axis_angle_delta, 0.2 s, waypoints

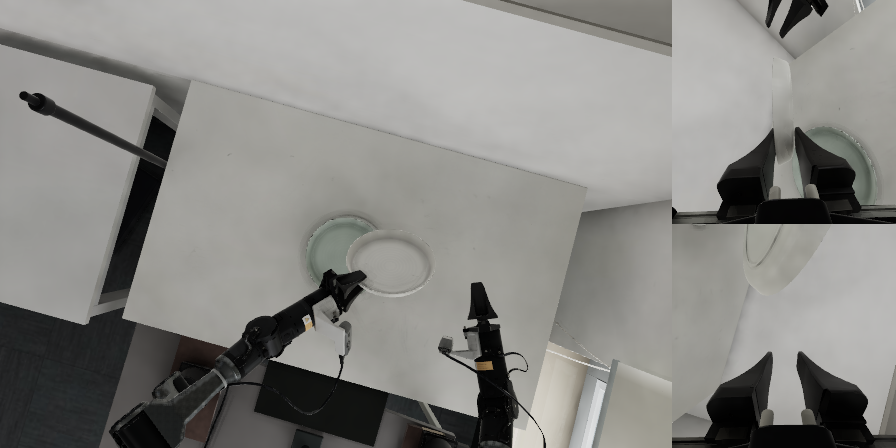R 396 -228 236, 91 38 -14, 4 27 96, 28. L 348 -1 201, 65 -64 -40, -66 -22 -72, 21. Camera 400 64 1264, 4 1 -100, 27 -96 0

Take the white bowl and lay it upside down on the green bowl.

right position: 0.1 -0.1 -0.2; rotation: 0.01 0.96 -0.27 0.6; gripper: 2.8
left position: 0.0 0.6 0.6; rotation: -0.53 0.66 0.54 15.0; gripper: 0.0
